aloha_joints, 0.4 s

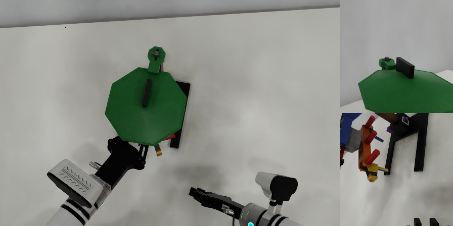R joints -9 87 -151 -99 28 2 58, 212 -76 62, 46 65 -61, -4 -67 -74, 16. L joints 18 -111 130 93 48 15 -58, 333 37 170, 74 -60 -31, -62 -78 1, 14. Camera 111 -3 1038, 29 -3 -96, -9 -100 0
[0.319, -1.942, 2.261, 1.629, 0.842, 0.269, -1.005, 0.22, -0.164, 1.527, -2.633, -1.720, 0.493, 0.034, 1.004, 0.26]

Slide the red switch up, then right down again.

[0.317, -1.936, 2.264, 1.636, 0.842, 0.259, -1.010, 0.45, -0.164, 1.527, -2.633, -1.720, 0.493, 0.034, 1.004, 0.25]
